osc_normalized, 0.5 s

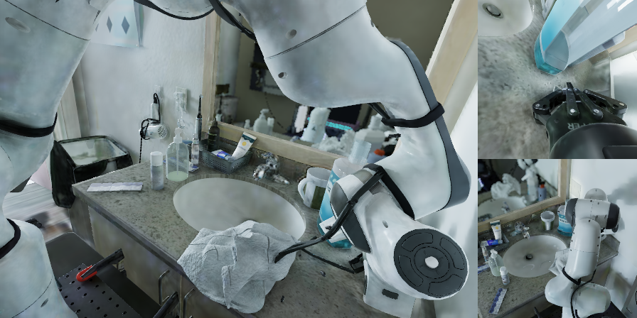R 517 -454 18, 79 4 -61, 50 -62 61, 0. Camera -35 -369 403, 80 45 -39, 53 -84 11

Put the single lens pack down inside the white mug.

[-0.044, 0.001, 0.000, -0.001, 0.027, -0.007, 0.99]
